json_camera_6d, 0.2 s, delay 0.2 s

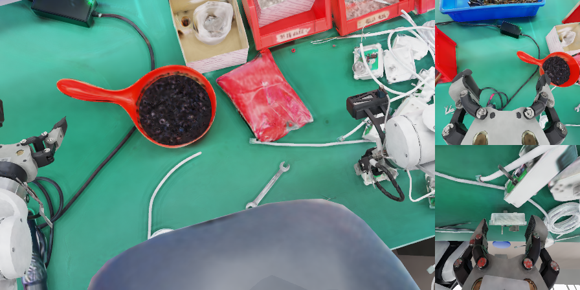R 310 36 1018, 0 19 98, 96 -28 6, 84. L -310 -32 844, -7 -67 74, 99 -11 0, 120. Camera 1042, 0 -19 -98
{"right": {"position": [0.310, 0.036, 1.018], "rotation": [-0.286, -0.940, 0.184, 0.958, -0.280, 0.058], "gripper": 0.084}, "left": {"position": [-0.310, -0.032, 0.844], "rotation": [-0.082, -0.733, -0.676, 0.994, -0.109, -0.002], "gripper": 0.120}}

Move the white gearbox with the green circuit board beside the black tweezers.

{"right": {"position": [0.310, 0.037, 1.028], "rotation": [-0.290, -0.939, 0.186, 0.957, -0.285, 0.055], "gripper": 0.044}, "left": {"position": [-0.310, -0.032, 0.844], "rotation": [-0.082, -0.733, -0.676, 0.994, -0.109, -0.002], "gripper": 0.120}}
